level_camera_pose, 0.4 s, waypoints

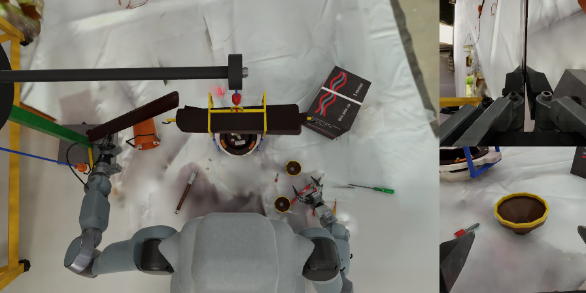R 310 1519 114, -41 38 83, 90 -1 44, 101. L -627 1380 343, -10 40 91, 27 89 -36, 4. Camera 1591, -6 98 19, 100 6 0
R577880279459538583590499544101 L343845336490540591527589464004

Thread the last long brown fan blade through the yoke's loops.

R578880279460538583590499544101 L351822341488538591527590466000
